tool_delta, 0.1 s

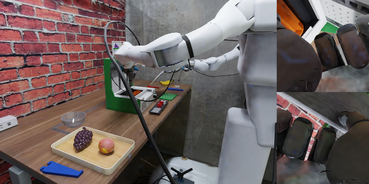R 190 202 1240, -76 64 14, 60 76 -25, 3, tips -13 -150 240, -13 -161 242, -3 -137 150, 18 -140 143, 34 -152 127. L -58 244 1061, -32 87 38, 9 -37 92, 77, tips -55 122 240, -57 212 239, -19 146 142, 0 150 132, 19 159 122. Camera 418, 0 28 96, 100 0 0

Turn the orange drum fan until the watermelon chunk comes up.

R500500500500500500497i500501500 L481488523499496489503t500500500i500500500
